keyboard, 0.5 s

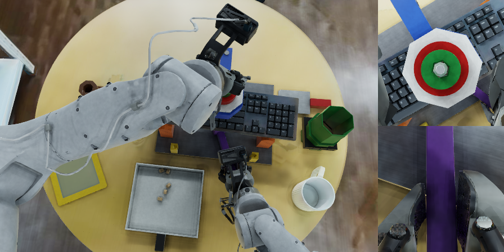R 119 886 190, -19 57 80, 97 0 23, 22. L 85 574 316, 41 72 56, 80 2 -60, 70. Camera 918, 0 95 31, 100 0 0

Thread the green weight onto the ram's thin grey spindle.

R> a3 w13 x22
